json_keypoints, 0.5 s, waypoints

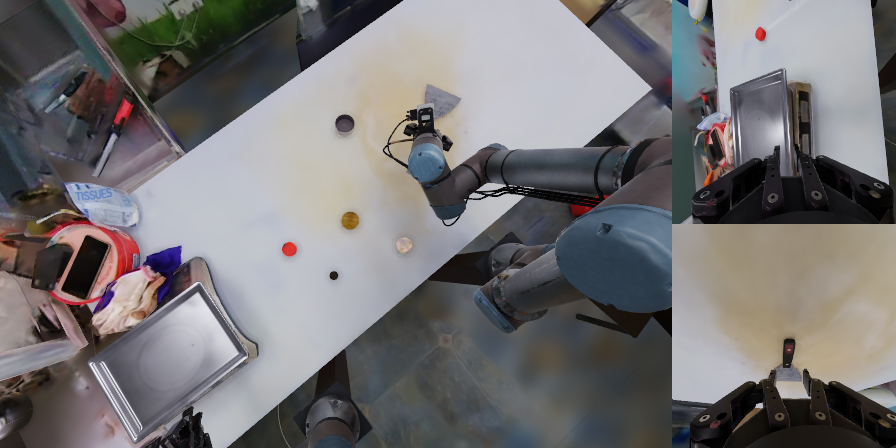R 485 -408 81, 32 -62 -72, 88 47 0, 45. L 274 549 171, 58 -1 -81, -81 5 -58, 23. Camera 332 78 904, 12 -10 -99, -62 -78 0
{"right": {"points": [446.1, -333.8, 167.1, 455.8, -423.1, 81.1, 513.6, -392.7, 80.8]}, "left": {"points": [204.3, 550.0, 268.3, 256.3, 549.6, 158.0, 291.6, 547.5, 183.2]}}

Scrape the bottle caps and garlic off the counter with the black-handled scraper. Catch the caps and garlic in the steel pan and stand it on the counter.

{"right": {"points": [451.1, -331.8, 157.0, 459.0, -421.8, 71.6, 517.6, -392.9, 71.6]}, "left": {"points": [201.2, 553.0, 260.0, 254.3, 552.7, 150.3, 289.1, 552.3, 175.6]}}
